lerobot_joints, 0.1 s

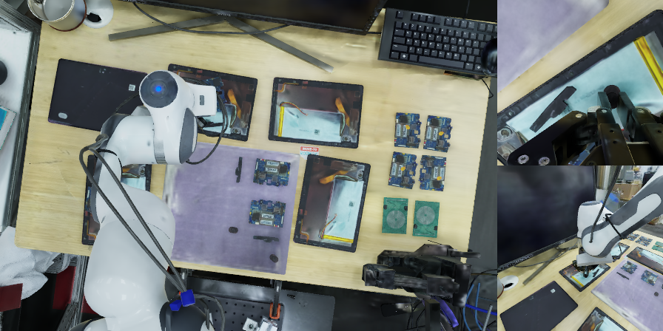R joints 30 40 -16 -102 15 141 42, 632 167 28, 0 -1 -100, 60 80 -1, 15. Camera 522 1 1103, -1 0 -100, 13 -99 0
{"j1.pos": 29.8, "j2.pos": 39.9, "j3.pos": -15.6, "j4.pos": -102.1, "j5.pos": 14.6, "j6.pos": 140.8, "j7.pos": 42.1, "grip.pos": 17}

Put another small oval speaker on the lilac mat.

{"j1.pos": 32.6, "j2.pos": 27.3, "j3.pos": -17.4, "j4.pos": -120.7, "j5.pos": 13.9, "j6.pos": 146.7, "j7.pos": 44.1, "grip.pos": 0}
